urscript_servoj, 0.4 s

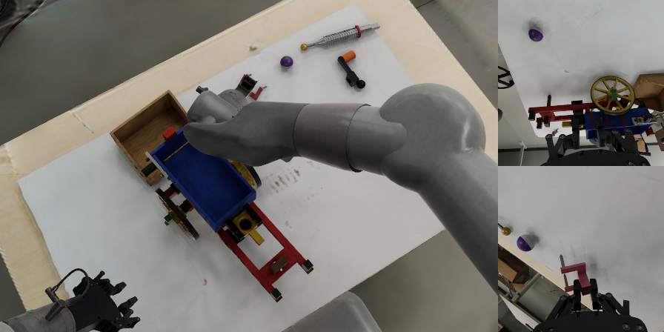R joints 73 1 -120 -37 -61 -45 45, 605 -172 37, 41 -41 -81, -26 80 -54, 12. L joints -110 69 129 -114 129 -26 42, 349 187 194, 8 -50 -86, 99 17 0, 21. Camera 189 64 1038, 27 -16 -95, -51 -86 0
servoj([1.2826, 0.0246, -2.0954, -0.6407, -1.0593, -0.7885, 0.7873]) # right
rq_move(212) # right
servoj([-1.9244, 1.2086, 2.2530, -1.9857, 2.2570, -0.4501, 0.7336]) # left
rq_move(180) # left

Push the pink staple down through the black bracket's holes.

servoj([1.3309, 0.0623, -2.0750, -0.7204, -1.0288, -0.8026, 0.8362]) # right
rq_move(255) # right
rq_move(183) # left
